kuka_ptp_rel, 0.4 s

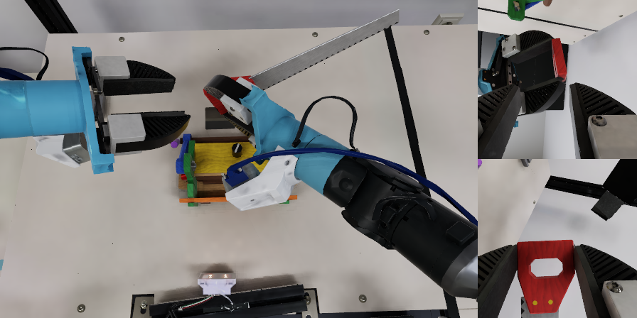R joints 31 78 -41 -42 -16 -63, 339 -21 208, 68 64 -35, 13 36 92, 54. L joints -6 85 -61 -73 64 -83, 318 44 250, 25 -89 -39, 95 30 -9, 47. Camera 105 -31 619, 34 -1 -94, -3 -100 0

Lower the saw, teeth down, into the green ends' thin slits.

R: PTP_REL {A1 0.72, A2 -1.08, A3 0.89, A4 -1.83, A5 -0.91, A6 -1.51}
R: GRIP(37.1)
L: GRIP(47.1)
